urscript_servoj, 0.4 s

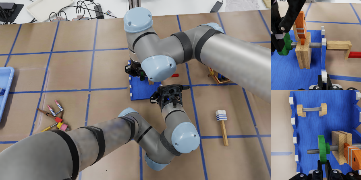R joints 111 -61 90 -119 -92 20, 561 -21 91, 0 -3 -100, 2 -100 3, 10. L joints -136 -135 -105 8 129 -38, 520 -107 45, 78 9 -61, 11 -99 0, 10. Camera 226 -16 698, 41 4 -91, -2 -100 -5
servoj([1.9440, -1.0668, 1.5687, -2.0834, -1.6082, 0.3506]) # right
rq_move(226) # right
servoj([-2.3678, -2.3492, -1.8346, 0.1468, 2.2432, -0.6632]) # left
rq_move(227) # left

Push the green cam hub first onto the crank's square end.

servoj([1.9392, -1.0689, 1.5711, -2.0799, -1.6101, 0.3446]) # right
rq_move(186) # right
servoj([-2.3668, -2.3500, -1.8355, 0.1436, 2.2479, -0.6692]) # left
rq_move(188) # left
